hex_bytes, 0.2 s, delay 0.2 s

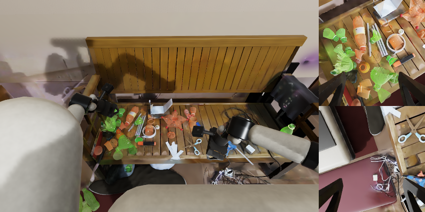R 219 621 338, -15 99 5, 33 0 94, 80. L -246 586 550, 30 78 54, 87 0 -49, 71. Base. Camera 899, 0 72 70, 100 0 0

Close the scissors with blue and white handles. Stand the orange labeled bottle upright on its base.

8008008008008008001BE8008008008008008003328777DC801
